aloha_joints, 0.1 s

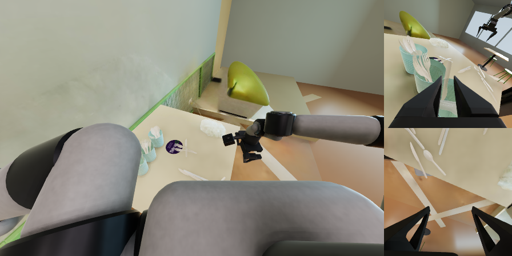R joints -54 72 -75 -141 -7 58 -58, 343 -175 229, -2 1 -100, 100 1 -2, 90. L joints -9 72 -46 -65 80 -35 -84, 384 362 143, 40 -90 -18, -83 -44 35, 25. Torso joints 720. Base. Camera 62 61 682, 69 -1 -72, 0 -100 1
[-0.164, 1.249, -0.809, -1.137, 1.391, -0.608, -1.469, 0.27, -0.936, 1.260, -1.304, -2.468, -0.116, 1.011, -1.015, 0.99, 0.720, 0.000, 0.000, 0.000]

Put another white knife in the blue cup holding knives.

[-0.209, 1.353, -0.867, -1.245, 1.389, -0.622, -1.425, 0.28, -0.936, 1.260, -1.304, -2.468, -0.116, 1.011, -1.015, 0.99, 0.720, 0.000, 0.000, 0.000]
